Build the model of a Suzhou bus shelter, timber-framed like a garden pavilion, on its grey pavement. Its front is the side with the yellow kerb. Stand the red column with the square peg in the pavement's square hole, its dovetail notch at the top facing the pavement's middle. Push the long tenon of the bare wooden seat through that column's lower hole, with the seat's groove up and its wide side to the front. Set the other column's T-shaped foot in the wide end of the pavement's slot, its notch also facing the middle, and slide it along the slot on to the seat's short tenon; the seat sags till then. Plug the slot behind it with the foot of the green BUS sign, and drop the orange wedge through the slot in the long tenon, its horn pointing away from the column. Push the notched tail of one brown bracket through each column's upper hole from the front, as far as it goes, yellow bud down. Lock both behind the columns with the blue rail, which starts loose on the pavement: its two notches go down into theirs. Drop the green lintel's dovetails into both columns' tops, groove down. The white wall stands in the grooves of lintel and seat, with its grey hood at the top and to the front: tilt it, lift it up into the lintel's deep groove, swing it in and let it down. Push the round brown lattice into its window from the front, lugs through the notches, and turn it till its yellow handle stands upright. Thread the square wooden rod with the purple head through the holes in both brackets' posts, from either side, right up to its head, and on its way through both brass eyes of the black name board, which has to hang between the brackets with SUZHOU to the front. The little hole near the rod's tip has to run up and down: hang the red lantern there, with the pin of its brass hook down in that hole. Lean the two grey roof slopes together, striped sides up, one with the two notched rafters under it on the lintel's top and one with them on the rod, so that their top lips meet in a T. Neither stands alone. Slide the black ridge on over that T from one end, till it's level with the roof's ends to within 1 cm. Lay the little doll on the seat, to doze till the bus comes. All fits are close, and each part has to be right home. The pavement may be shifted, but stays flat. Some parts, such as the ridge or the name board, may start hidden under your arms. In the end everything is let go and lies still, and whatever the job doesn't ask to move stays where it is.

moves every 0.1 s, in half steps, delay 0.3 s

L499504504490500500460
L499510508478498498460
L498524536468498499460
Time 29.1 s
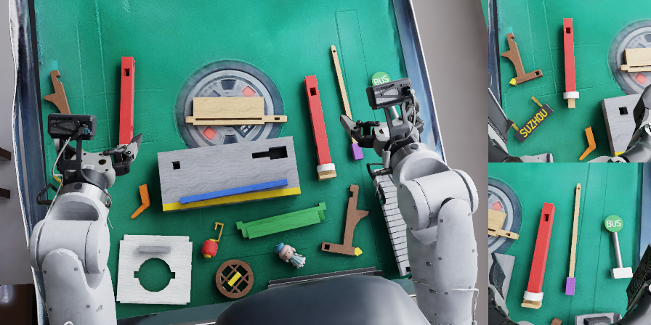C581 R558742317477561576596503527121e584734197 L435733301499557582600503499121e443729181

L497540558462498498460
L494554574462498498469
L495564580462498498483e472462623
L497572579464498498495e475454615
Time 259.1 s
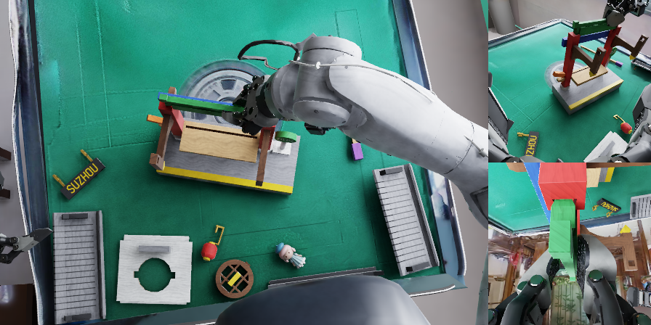C581 R493721307452587510481501402016e594683268 L416704270570503572571484432120e385636185

R502502500
R502504500
R500506500
R500512500
R502516500
R502516500
R502512500
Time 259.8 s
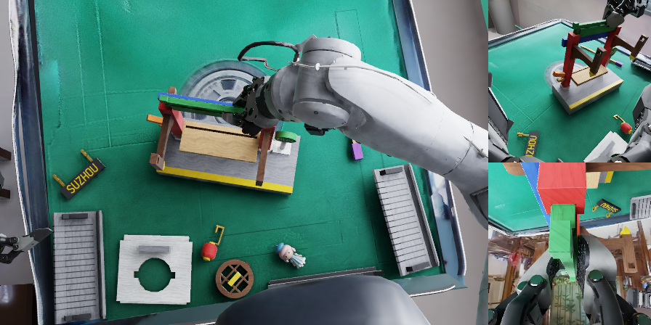C581 R493722307452587510482501402016e594683267 L416704270570503572571484432120e385636185

R502510500
R502512500
R502512500
R502508500
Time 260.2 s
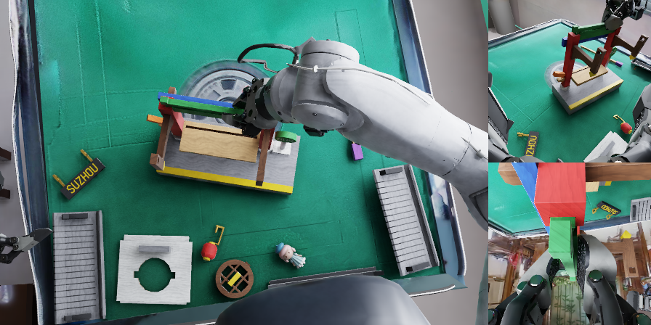C581 R493724307452587510482501402016e594684267 L416704270570503572571484432120e385636185

R502504500
hold
hold
hold
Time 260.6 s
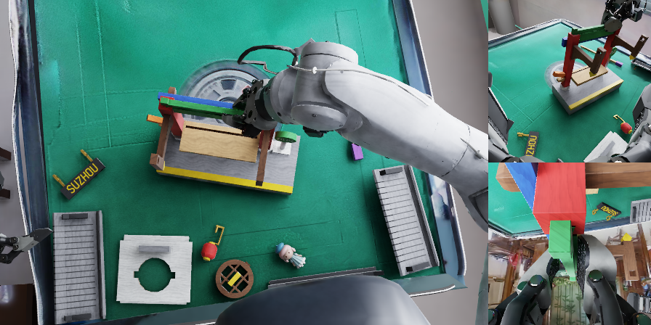C581 R493725307452587510482501402016e594685267 L416704270570503572571484432120e385636185

hold
hold
hold
R502502498500500500518
R502502498500500500518
R500502500500500500515
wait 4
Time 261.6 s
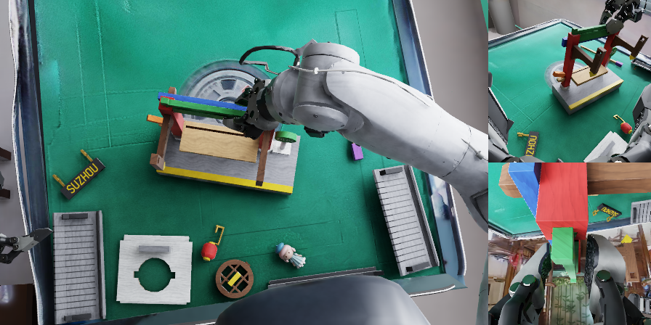C581 R494726307452587510482501402033e595685267 L416704270570503572571484432120e385636185

R509478497
R519460495
R527444498
R528442501
R518462503
R506484503
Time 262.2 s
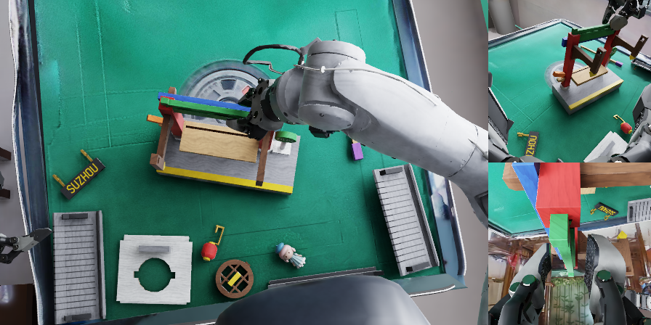C581 R497720305452587509482501402033e596683267 L416704270570503572571484432120e385636185

R500496500
hold
hold
hold
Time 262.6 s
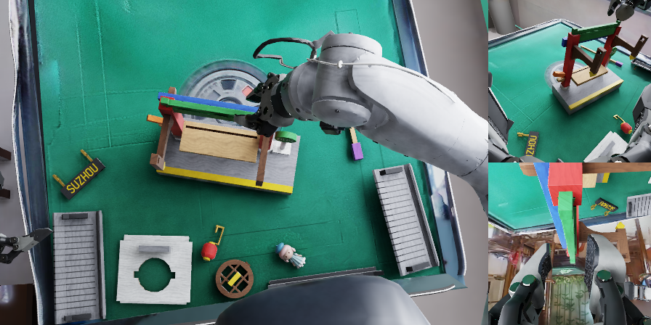C581 R499716306452587510482501402033e598681267 L416704270570503572571484432120e385635185

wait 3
R506478503506496501540 L502504498498508510460
R510458504512490500540 L505508497495516519460
R523452506528480503540 L510522491493522531460
R534456505540472502540 L517538484492526539460
R556466503548470502540 L530562475489530543460
R569468501554466503531 L542580468486534546472
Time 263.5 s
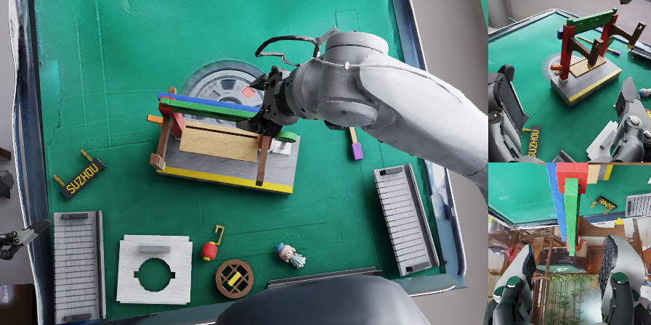C581 R501709306449585517493515401083e604679264 L418708268576518562564492423070e386633186

R582478495557468501515 L551592464487534544487e508486540
R586484492557470499505 L551592464489530541500e509492544
R585490486555472499500 L553598460488530537500
R583494485551478498500 L555596462488528535500
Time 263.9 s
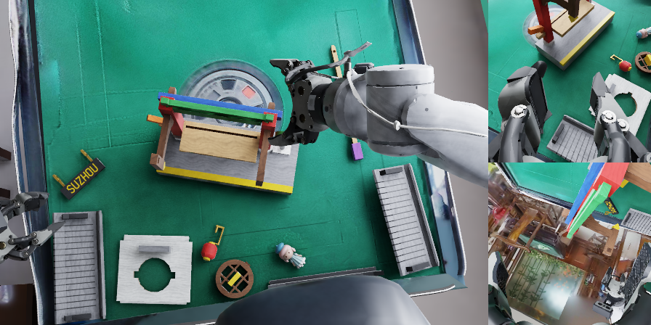C581 R512702307442574534513549414120e618678255 L424722263577546544548503412036e388630190

R581500485549480496500 L554596466489526533500
R578502484548480494500 L556598465489528533500
R578504484548482494500 L554596468491528533500e512524577
R582506483550482492500 L554592468489526533500e523520595
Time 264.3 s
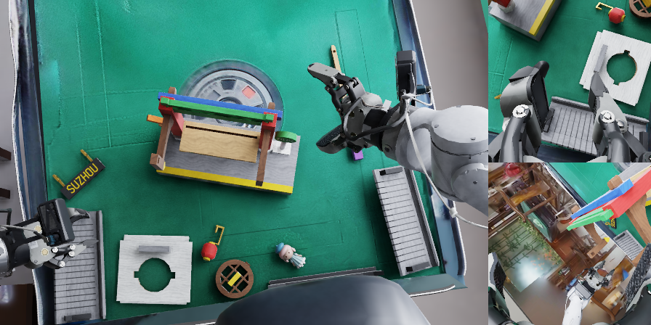C581 R528697305432554550528582450120e636674232 L434746256565572522526507404035e389632201

R585512477553480488500 L545582471487524530500
R587514476555480487500 L540572476490524527500
R585518475555482487500 L533556485492520523500
R583520477555482487500 L527546486493516519500
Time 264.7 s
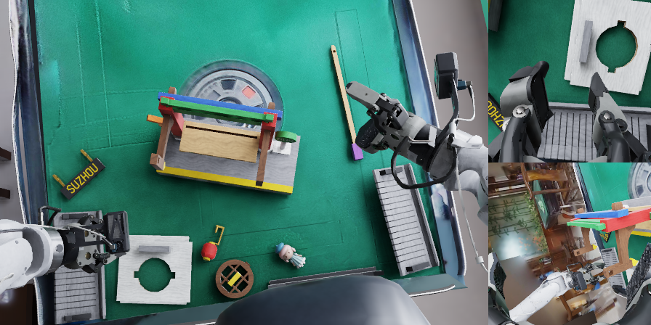C581 R540694302426535557535593488120e644664213 L441761252550586509510504401035e392636214

R577522476555482487500 L515524492494508509500
R571520475555482485500 L507508495
R563522474555482485500
R557522475555480485500
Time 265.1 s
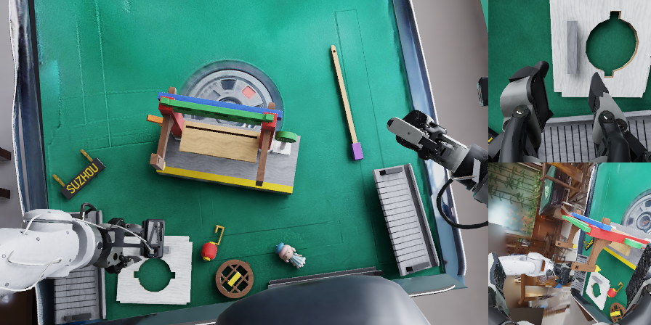C581 R554694297418515555540584536120e645653200 L446770250539592500498500400035e398639226

R545524475549482484500
R532522477547484485500
R516520474540484488500
R508522477536486488500
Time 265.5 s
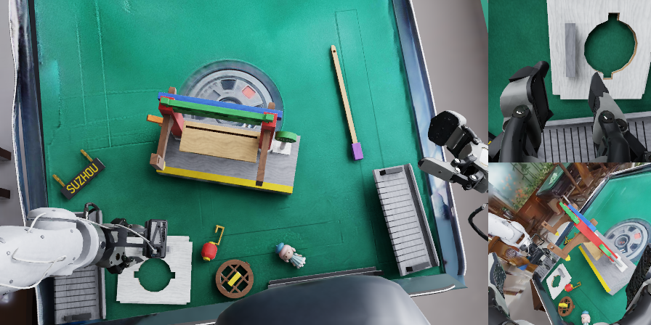C581 R565697291411503546540556572120e645653198 L446770250539592500498500400035e398640227

R495522479528490490500
R487522482519494493500
R490514488509496497500
R495504495
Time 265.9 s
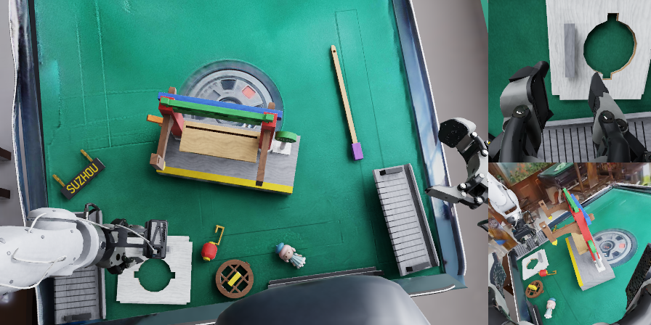C581 R566701285407500537535531589120e645656198 L446770250539592499498500400035e398640227

hold
hold
hold
L508522499
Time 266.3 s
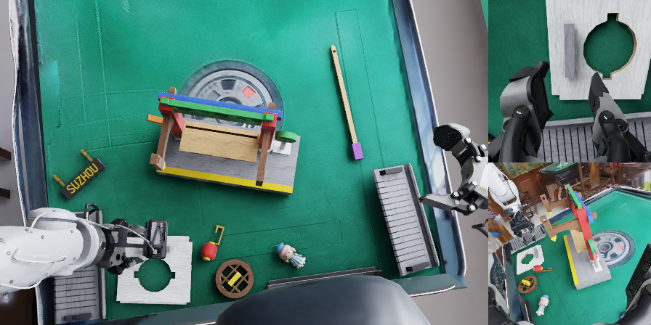C581 R565702284406500535534527590120e645657199 L446771250539592499498500400035e399641228

L516538501
L515534496
L511526498
L510524500
L511522498
L506516499
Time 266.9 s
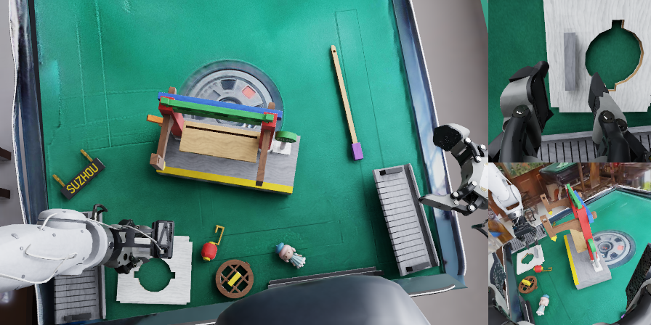C581 R565702284406500535534527590120e645657199 L449777250539592500499500400035e400646232

L504512501
L504512501
L506514499
L506514499
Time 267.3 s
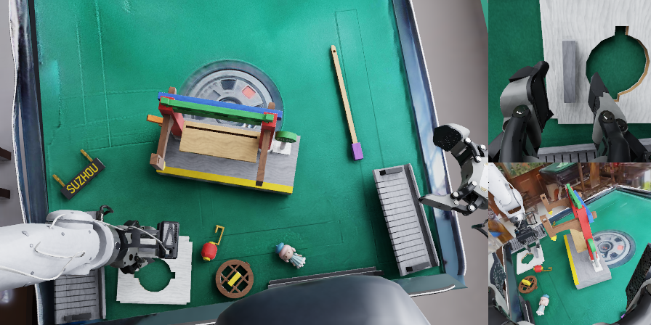C581 R565702284406500535534527590120e645657199 L450780250539592499498500400035e401649234

L506514501e498516500
L504508501502500500465e494512497
L500504500502500498465
L500500498500500498479
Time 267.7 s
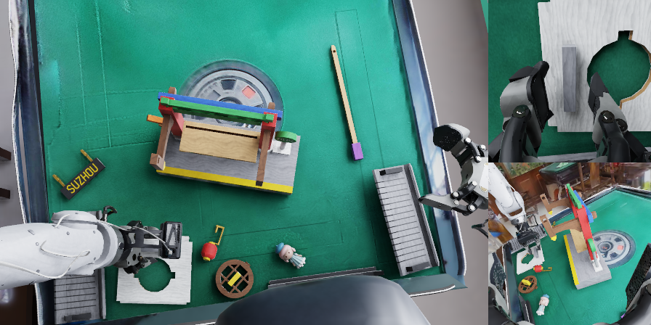C581 R565702284406500535534527590120e645657199 L452783250539592499498500400035e402651235

L500500498500500500489
L500500498500500500489
L500500498500500500489
hold
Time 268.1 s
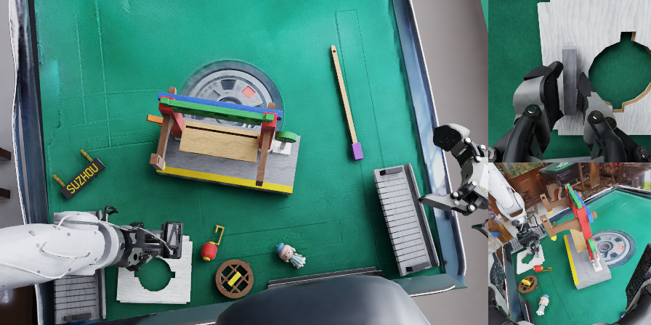C581 R565702284406500535534527590120e645657199 L452784250539592500498501400012e401650234

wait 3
L500476498
L500452498
L505442507
L508446511504498501490
L525450530517496509490
L541452547526494514490
